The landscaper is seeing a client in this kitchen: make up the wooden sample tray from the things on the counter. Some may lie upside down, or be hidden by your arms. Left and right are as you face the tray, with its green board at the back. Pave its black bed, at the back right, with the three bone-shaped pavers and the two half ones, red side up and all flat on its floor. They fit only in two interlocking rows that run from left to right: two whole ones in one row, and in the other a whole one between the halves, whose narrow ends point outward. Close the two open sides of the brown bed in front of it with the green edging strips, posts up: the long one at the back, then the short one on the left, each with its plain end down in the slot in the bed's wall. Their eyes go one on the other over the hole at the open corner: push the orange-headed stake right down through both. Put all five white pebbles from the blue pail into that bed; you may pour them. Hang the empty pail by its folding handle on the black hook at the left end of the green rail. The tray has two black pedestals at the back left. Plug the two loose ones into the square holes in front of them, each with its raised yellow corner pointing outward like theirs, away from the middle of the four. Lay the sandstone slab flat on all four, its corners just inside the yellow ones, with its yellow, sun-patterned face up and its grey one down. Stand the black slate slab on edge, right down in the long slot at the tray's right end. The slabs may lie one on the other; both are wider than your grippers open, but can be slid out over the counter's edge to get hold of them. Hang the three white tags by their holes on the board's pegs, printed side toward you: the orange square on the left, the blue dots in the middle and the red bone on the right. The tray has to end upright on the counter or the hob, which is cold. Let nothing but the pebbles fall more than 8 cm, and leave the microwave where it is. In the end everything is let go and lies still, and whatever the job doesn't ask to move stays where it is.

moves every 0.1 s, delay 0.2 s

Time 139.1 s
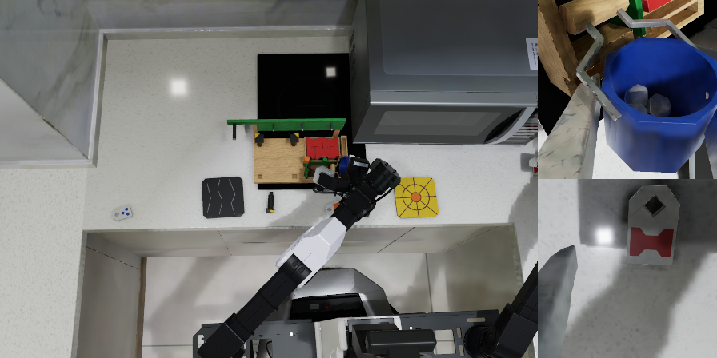C574 R692825355503596526600499493076 L556817352500571570517431570050

L494501500499500487490
L494500501500499489490
L494500501500499491490
L496500500500499492490
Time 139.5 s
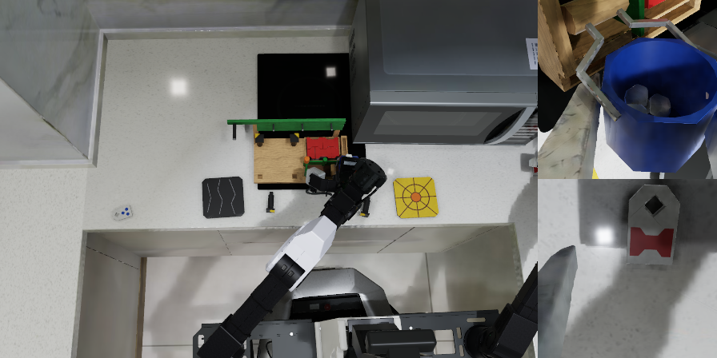C574 R692825355503596526600499493076 L555817352513570570504429571050

L495499500500499492490
L496499501500500492490
L496499501500499492490
L496499501500499492490
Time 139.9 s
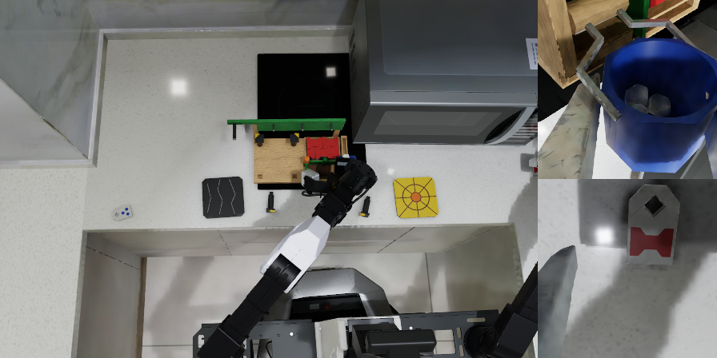C574 R692825355503596526600499493076 L554816352522568570496429570050

L497499500499500492490
L496499501499499491490
L495499501500499491490
L495499501500499492490
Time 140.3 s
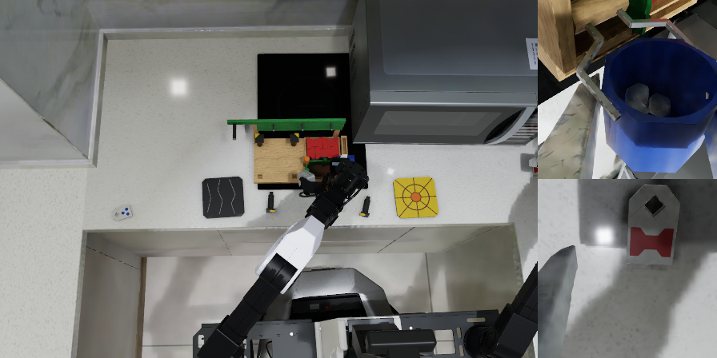C574 R692825355503596526600499493076 L554816352530565570487431571050

L496499501500499492490
L496499501500500492490
L496500501500500492490
L495500501500499492490
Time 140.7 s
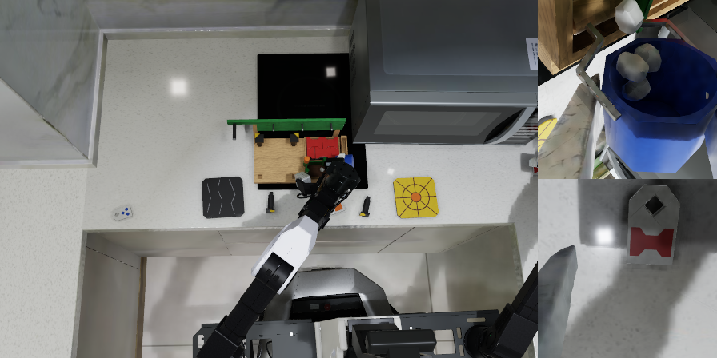C574 R692825355503596526600499493076 L553815352537561570479432571050

L496500501499499492490
L496499500499500492490
L496499501500500492490
L496500501500499495490
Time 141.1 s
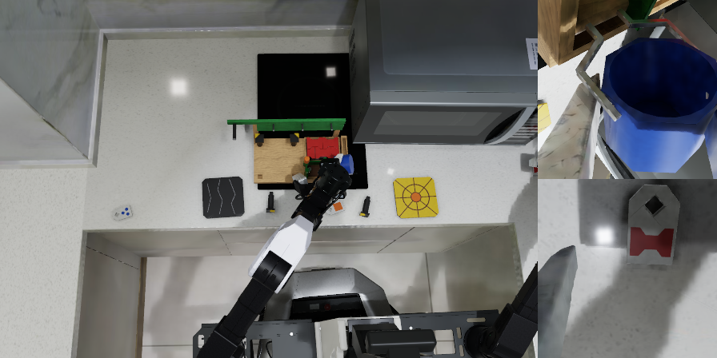C574 R692825355503596526600499493076 L552815352545557569472435571050

L497501501
hold
hold
hold
